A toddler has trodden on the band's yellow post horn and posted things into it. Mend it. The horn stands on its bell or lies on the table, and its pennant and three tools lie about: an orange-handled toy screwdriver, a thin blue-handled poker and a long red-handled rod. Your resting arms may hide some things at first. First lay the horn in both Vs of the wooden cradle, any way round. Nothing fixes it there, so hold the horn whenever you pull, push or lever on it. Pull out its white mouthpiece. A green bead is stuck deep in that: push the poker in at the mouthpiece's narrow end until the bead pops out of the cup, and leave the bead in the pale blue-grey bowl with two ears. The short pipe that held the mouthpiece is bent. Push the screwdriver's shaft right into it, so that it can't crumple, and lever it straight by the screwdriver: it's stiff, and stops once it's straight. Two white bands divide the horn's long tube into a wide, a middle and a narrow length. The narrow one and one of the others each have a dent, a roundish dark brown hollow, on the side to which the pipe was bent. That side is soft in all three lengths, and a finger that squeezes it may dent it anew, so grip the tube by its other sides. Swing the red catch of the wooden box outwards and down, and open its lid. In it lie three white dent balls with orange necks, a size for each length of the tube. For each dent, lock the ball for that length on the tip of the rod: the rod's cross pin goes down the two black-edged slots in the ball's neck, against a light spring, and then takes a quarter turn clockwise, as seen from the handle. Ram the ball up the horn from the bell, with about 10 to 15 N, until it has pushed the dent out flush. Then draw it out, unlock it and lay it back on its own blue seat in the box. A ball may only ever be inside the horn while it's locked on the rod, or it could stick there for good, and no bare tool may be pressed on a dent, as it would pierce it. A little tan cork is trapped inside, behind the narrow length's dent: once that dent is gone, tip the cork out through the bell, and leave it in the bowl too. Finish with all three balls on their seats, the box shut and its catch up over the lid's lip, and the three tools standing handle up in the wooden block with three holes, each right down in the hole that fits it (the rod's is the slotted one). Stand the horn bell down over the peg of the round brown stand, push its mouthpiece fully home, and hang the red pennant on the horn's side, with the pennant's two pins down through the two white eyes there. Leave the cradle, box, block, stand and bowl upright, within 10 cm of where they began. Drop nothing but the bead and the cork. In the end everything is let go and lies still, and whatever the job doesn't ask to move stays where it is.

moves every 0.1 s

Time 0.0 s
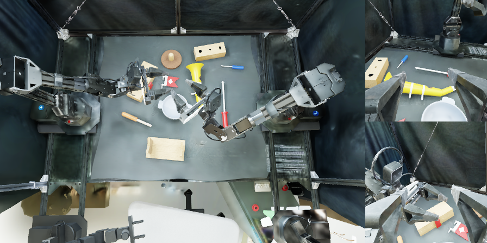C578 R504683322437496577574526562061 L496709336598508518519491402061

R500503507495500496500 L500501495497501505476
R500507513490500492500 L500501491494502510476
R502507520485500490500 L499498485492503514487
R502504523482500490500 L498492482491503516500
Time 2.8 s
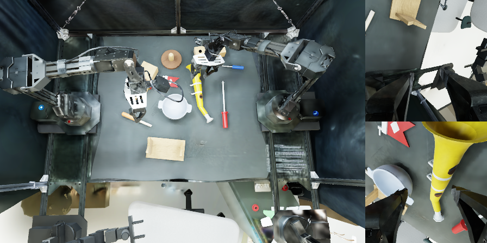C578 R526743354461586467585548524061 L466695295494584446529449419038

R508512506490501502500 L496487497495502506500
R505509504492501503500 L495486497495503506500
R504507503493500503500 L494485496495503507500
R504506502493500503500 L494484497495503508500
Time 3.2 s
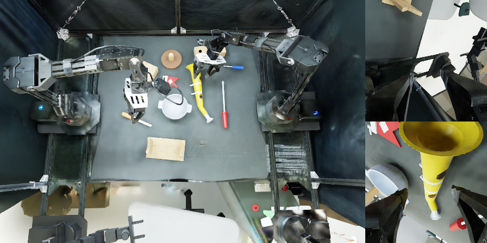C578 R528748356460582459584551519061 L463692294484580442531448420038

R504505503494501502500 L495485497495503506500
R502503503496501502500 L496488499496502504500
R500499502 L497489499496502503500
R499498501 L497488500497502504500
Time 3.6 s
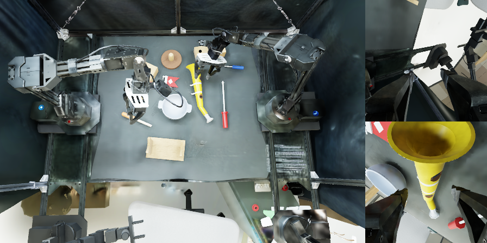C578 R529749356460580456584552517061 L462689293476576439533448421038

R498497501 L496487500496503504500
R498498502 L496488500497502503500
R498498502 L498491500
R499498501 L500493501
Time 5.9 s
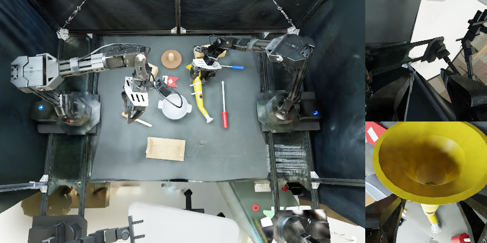C578 R524758354457579457583553516061 L461686293472573438533447422038

R499503496
R499502497500499499460
R499501499500500500460
R500501500500500500460
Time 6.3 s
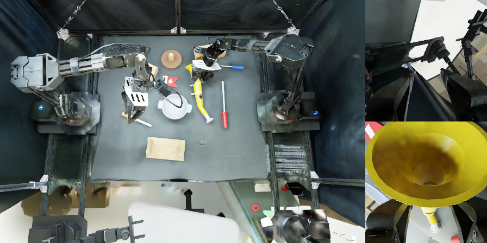C578 R524759353458579456583553517040 L461686293472573438533447422038

R499500500500500500460
R500501500500500500460
R500500500500500500460
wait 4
R499493501
R500487500
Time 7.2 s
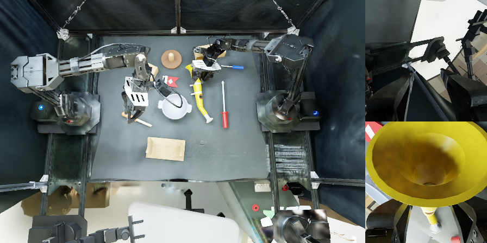C578 R524759353459580456583553517040 L461686293472573438533447422038

R499473498500501500490
R498460496500503501490
R495459485498508504490
R494465473495513505490
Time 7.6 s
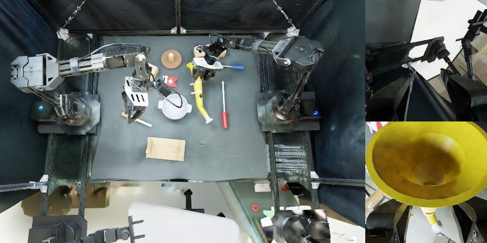C578 R524749350455578456584553510040 L460686293472573438533447422038

R496478474495511504490
R495481472494513504490
R493481468493517504490
R494485475495513504490
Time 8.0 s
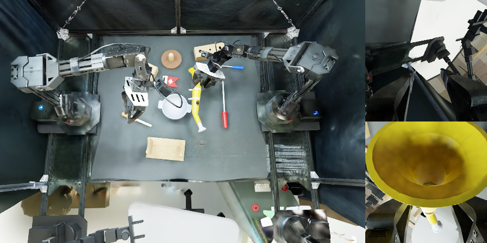C578 R522743339446573459582557493040 L460686293472573438533447422038

R490486474494513504490
R487486473492517504490
R483484468491520505490
R481484467491520505490
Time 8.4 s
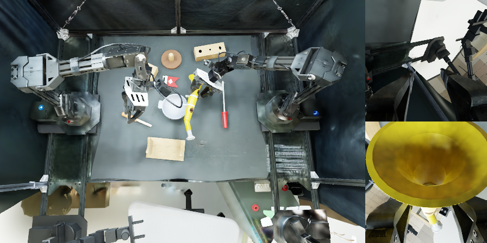C578 R518739329435567465576559472040 L460686293472573438533447422038

R480485470491521504490
R481487472490521503490
R482488474490521503490
R484487476490521502490
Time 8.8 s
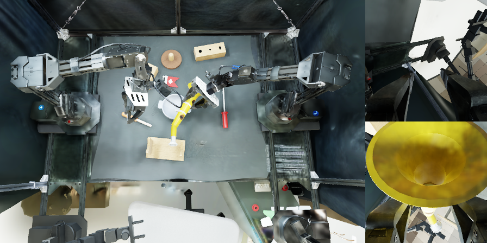C578 R511736319425561475564556447040 L460686293472573438533447422038

R485488477489521501490
R487489478489520501490
R488491477489520499490
R489492477489520498490
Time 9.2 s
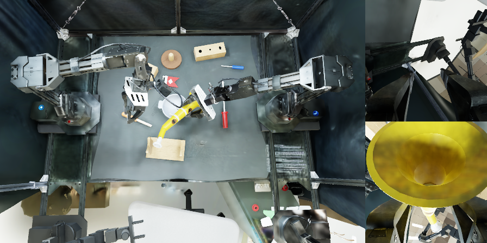C578 R507734311422561486549547427040 L460686293472573438533447422038

R487492475489520497490
R485492473489519496490
R485495472489519495490
R485496472490518494490
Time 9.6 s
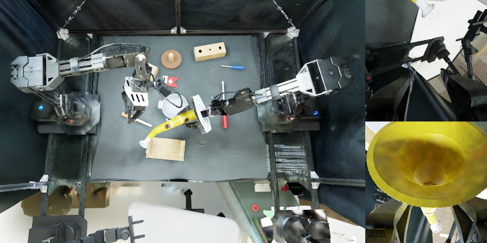C578 R504733302424565496532533411040 L460686293472573438533447422038

R484496471490517493490
R485496471489517493490
R485495471489517492490
R485494471488517492490
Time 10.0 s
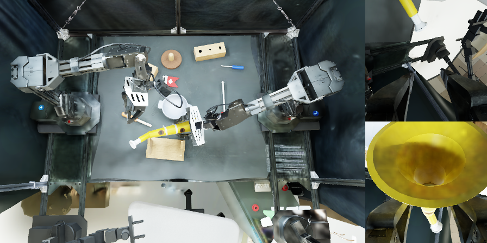C578 R500733292432573503516519403040 L460686293472573438533447422038

R485492471487517492490
R486491472487516492490
R489491481491510495490
R490491483492508496490
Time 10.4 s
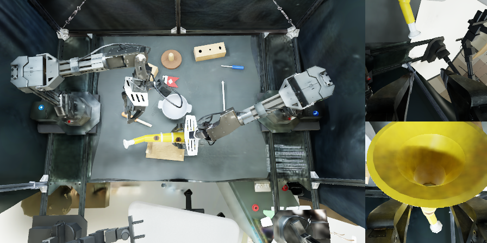C578 R497733283441580504501505400040 L460686293472573438533447422038

R490491484493508497490
R491490484493507497490
R492490485494506498490
R493491491495504499490
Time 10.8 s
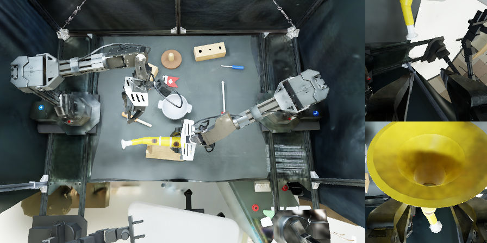C578 R496732279446584502493498400040 L460686293472573438533447422038

R493492492496503500490
R493491492496503500490
R494491491496503500490
R494491490496503500490
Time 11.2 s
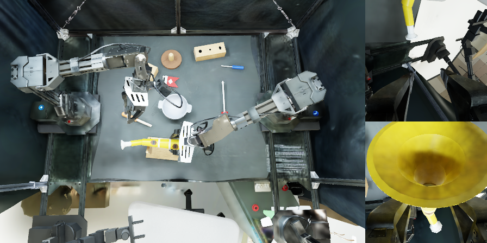C578 R495731276449586501490495401040 L460686293472573438533447422038

R494491490496503500490
R494491494497502501490
R495491497
R495492499
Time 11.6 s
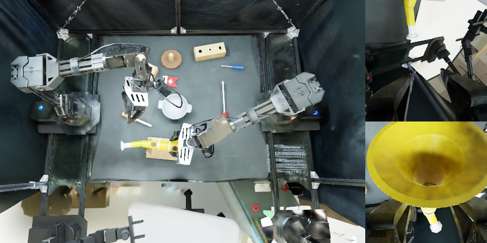C578 R495731274450587499488493401040 L460686293472573438533447422038

R495492498
R495492499
R496493500
R497495500
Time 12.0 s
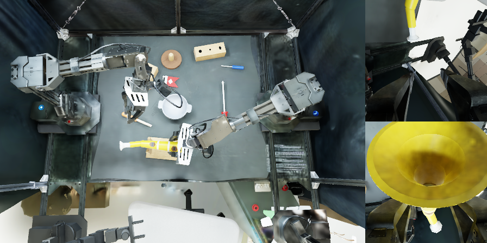C578 R494730274449586499488492401040 L460686293472573438533447422038

R498497500
R499497500
R499498500
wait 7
R502511500498500500490
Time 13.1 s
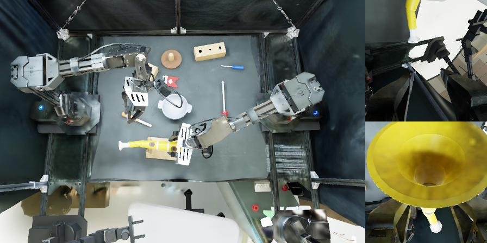C578 R494730274448585499488491401040 L460686293472573438533447422038

R504522500497500499490
R507531501496500498490
R508535504496500498490
R506532504498500498490 L499514495
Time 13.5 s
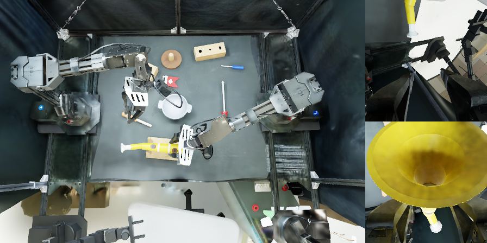C578 R494736272447585494489486402040 L460687293472573438534447422038

R505526505 L497527492
R506521505501501496490 L495537488
R507519506502501495490 L493540487
R508517506502501496490 L494535488
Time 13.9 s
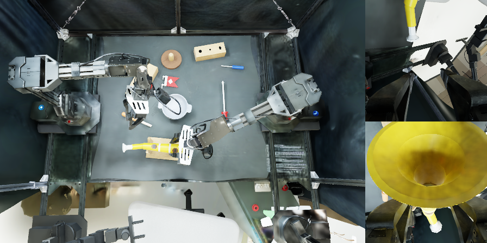C578 R495740273448585494489486402040 L459699289472573437534447423038

R508517506502501496490 L494535489
R509517507502501495490 L494537488
R508516505501500495490 L494534489
R509517506501501495490 L494532490
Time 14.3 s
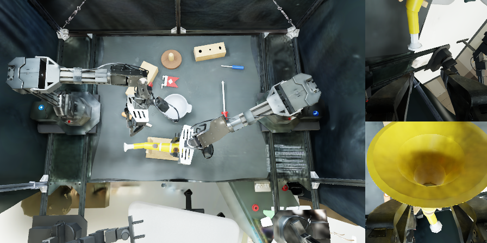C578 R496741274449586495488487402040 L457710285472573437534447423038

R508517506502501495490 L494529491
R509517505502500495490 L495527492500502500500
R509517505502500495490 L496523493
R509517505502501495490 L497519494
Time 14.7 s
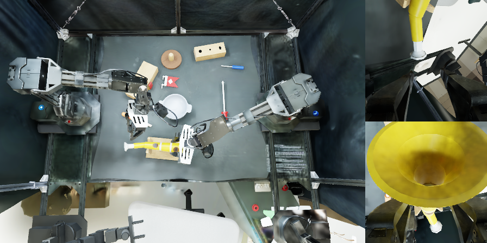C578 R496742274450586495488487402040 L456718283472573438533446422038

R509517505502501495490 L497516495
R509517505502500495490 L498514496
R509517505502500495490 L498513496
R509517505502501495490 L498512497
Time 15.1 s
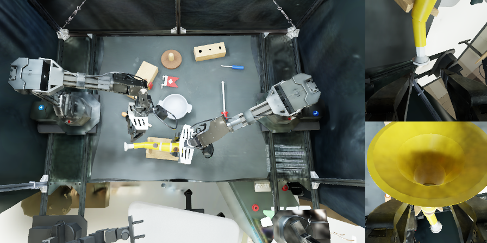C578 R496742274450586495488487402040 L456722281472573438533446422038

R508515505502501496490 L497512496
R508515504501500496490 L497512496
R509516504501500495490 L498511497
R508516504502500495490 L498508498
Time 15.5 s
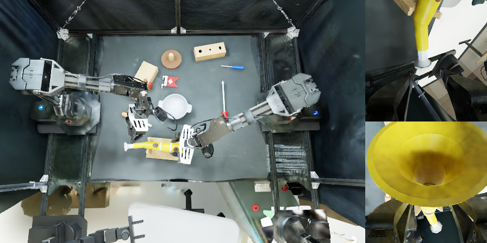C578 R496742274450586495488487402040 L455724281472573438533446422038

R508516504502501496490 L499505498
R509516504502500495490 L498504498
R508515504501500496490 L499504499
R508516504501501495490 L499504499
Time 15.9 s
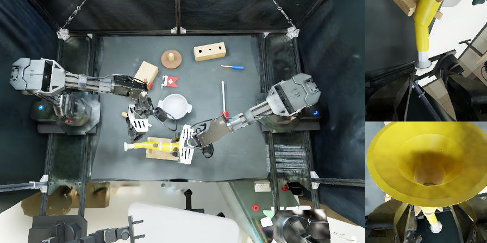C578 R496742274450586495488487402040 L455725280472573438533446422038

R508516504501501495490 L499503499
R508516504502500496490 L499502499
R508516505502501495490
R508516505502500495490
R509516504502500495490
R509517504502500495490 L498509494501500500500
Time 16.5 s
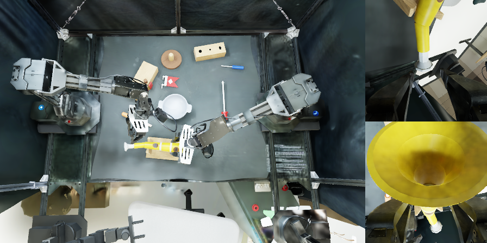C578 R496742274450586495488487402040 L455726280471573438533447422038

R508516505502501495490 L497518488
R508516505502501495490 L496523483502500499500
R509516505502500495490 L496524483
R509516505502500496490 L497518487
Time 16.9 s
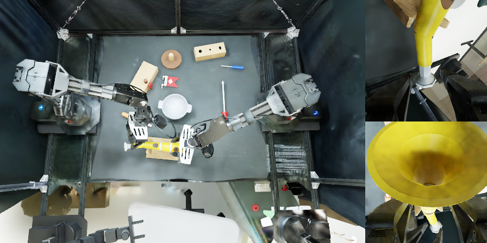C578 R496742274450586495488487402040 L454733275472574439533448421038

R509517505502501495490 L499512491
R508516504502500496490 L500505496
R508515504501500496490 L500502498
R508516504501501495490
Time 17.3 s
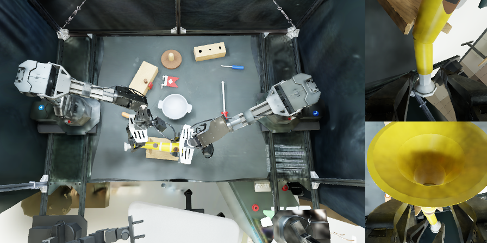C578 R496742274450586495488487402040 L454735273472574439533448421038

R508516505502501495490
R508516504502500496490
R508516505502500495490
R508516504502500495490 L500500500501500500463
R508516505502501496490 L500500500501500500463
R509517505502501495490 L500500500500500500478
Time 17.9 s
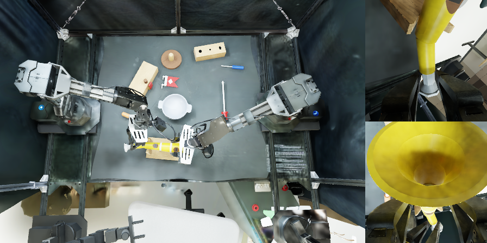C578 R496742274450586495489487401040 L453735273472574440532448421017

R508516505501501495490 L501499499500500499485
R508516505501501495490 L501499499500500499485
R508516505501501495490 L501499499500500500485
R509516505501501495490
R508516505501501496490
R508516505501501496490
R508516505501501496490
R508515505501501496490 L498498499
R508516505502501495490 L495497499
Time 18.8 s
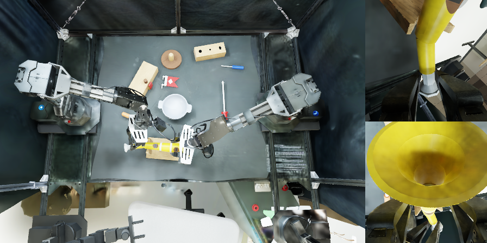C578 R496742274450586495489487401040 L453735273472575440533448421017

R507515505502501496490 L491495498
R508516505502501495490 L487493498
R509516505501501495490 L483491497
R508516505501501495490 L483490497
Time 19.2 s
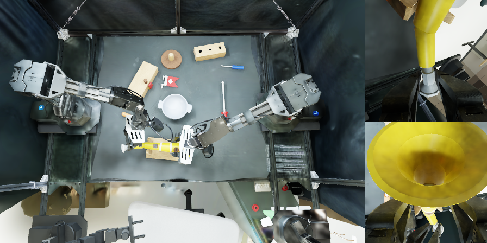C578 R496742274450586495489488401040 L450734272472575440533448421016

R509516505501501495490 L484492498
R508515505501502495490 L489495499
R508516506501502495490 L490495500
R508517506502501495490 L490497501
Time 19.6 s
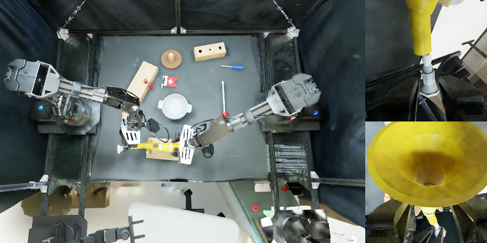C578 R496742274450586495489487401040 L447732271472574439532448421016

R508516505501501495490 L490497501
R508516505501501495490 L490497501
R508516505502501495490 L490497501
R508516504502501495490 L492498502
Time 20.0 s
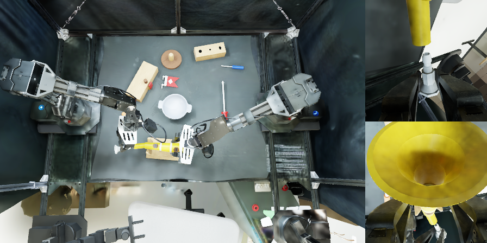C578 R496742274450586495489487401040 L445731271472574439532448421016

R508516505502501495490 L494499502
R508516505501501495490 L496500502
R508516506501501495490 L497501502
R508516505501501495490 L497501502
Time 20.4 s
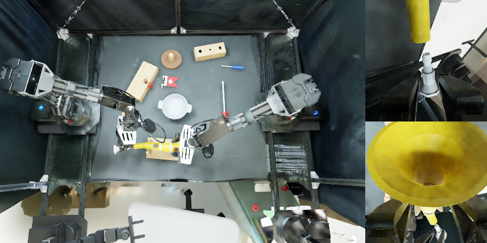C578 R496742274450586495489487401040 L444730271472574439532448421016

R509516504501501495490 L497501502
R508516505501501496490 L498501502
R508516505502501496490 L499501502
R507515505502501496490
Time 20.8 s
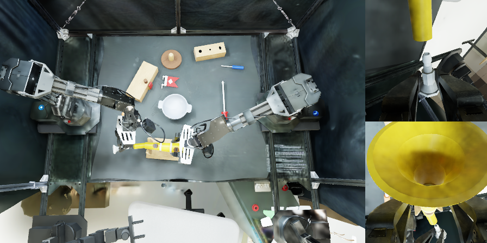C578 R496742274450586495489487401040 L443731271472574440532448421016

R508515505501501496490
R508515505501501495490
R504508503501501498490
R500500501500500500490
R501501502
R501502501
R501502502500500500521
R501502502500500499521
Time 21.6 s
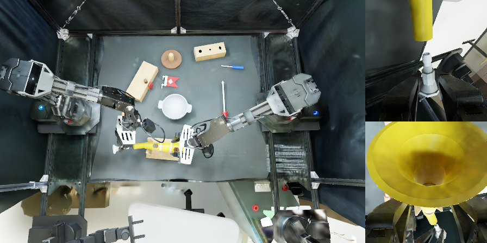C578 R496742274450586495489487401049 L443731271472575440532448421016

R501502502501500499519
R501503502
R501502502
R500502501
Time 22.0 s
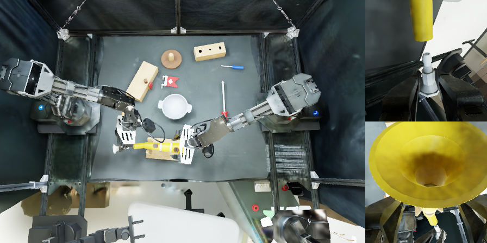C578 R496742274450587495489488401059 L443731271472575440532448421016

hold
R501502501
hold
R507488502
R514476502
R519465511500501505478
R520461518501501509478
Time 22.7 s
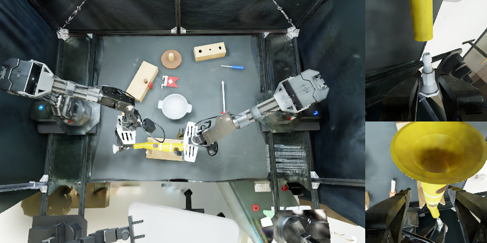C578 R501736277449586496488489401045 L443731271472575440532448421016

R518474528502501511487
R515487536503501512500
R512495541503501512500
R512502541504501510500
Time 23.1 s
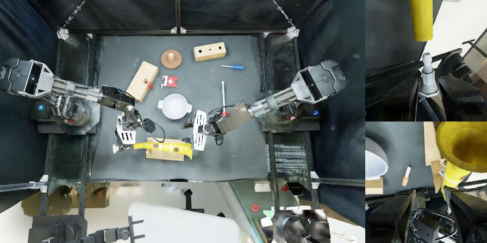C578 R506731289438578500488490401038 L443731271472575440532448421016

R512507539503501508500
R513511538503500506500
R514513537503500505500
R516514537502500504500
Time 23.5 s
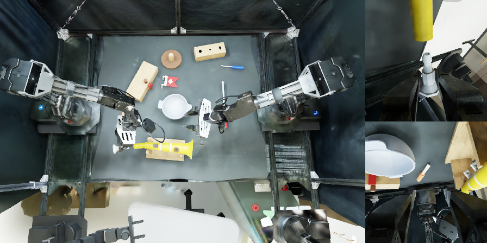C578 R510735303432573504487493401038 L443731271472575440532448421016

R518516535502499503500
R520516534
R522516533501499502500
R523515532
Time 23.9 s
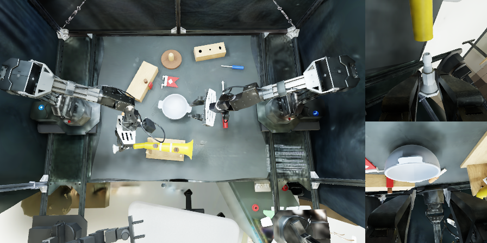C578 R516740315430571505487494401038 L443731271472575440532448421016

R526514531
R528514530500498501500
R529513529
R529511529
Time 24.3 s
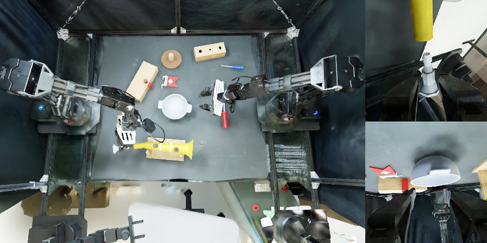C578 R524743325429570504488494401038 L443731271472575440532448421016

R530510528
R531510528
R532510528501499497500
R532510528501499496500
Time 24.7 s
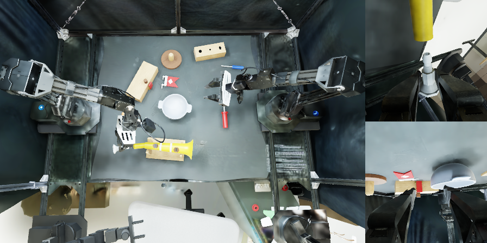C578 R535746338429570506487495401038 L443731271472575440532448421016

R533510527502499495500
R533512526501499494500
R533512526501500493500
R533513525500500493500
